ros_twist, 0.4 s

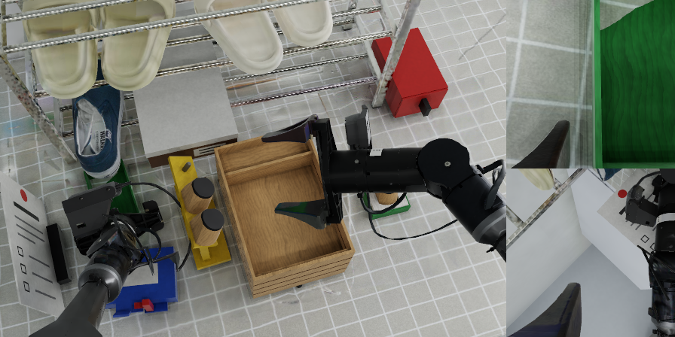R 338 -29 301, 34 86 -38, -70 -3 -71, 99. L 432 240 31, 58 9 -81, 14 -99 0, 99. Camera 19 79 997, 43 -10 -90, -22 -98 0

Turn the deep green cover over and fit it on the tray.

right_twist: {linear: {x: 0.000, y: 0.000, z: 0.000}, angular: {x: 0.00, y: 0.00, z: 0.00}}
right_gripper: {position: 0.100}
left_twist: {linear: {x: -0.003, y: -0.002, z: 0.006}, angular: {x: 0.00, y: -0.01, z: -0.01}}
left_gripper: {position: 0.091}
